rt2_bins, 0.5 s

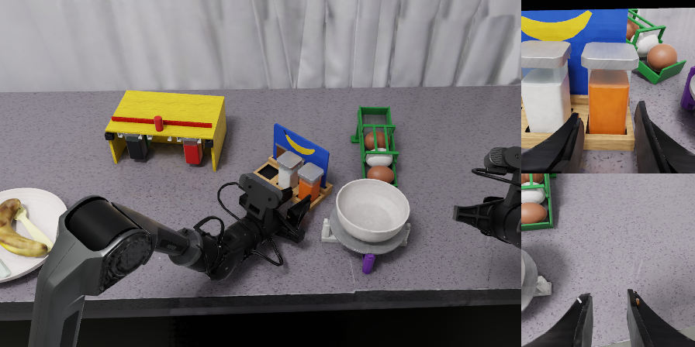R 232 -351 186, 73 -14 -66, -18 -98 0, 23. L 399 -69 35, 74 -67 -13, -67 -74 0, 42. Camera -251 0 726, 72 0 -69, 0 -100 0

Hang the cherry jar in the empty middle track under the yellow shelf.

0 128 128 128 128 128 128 194 145 172 128 132 134 159 150
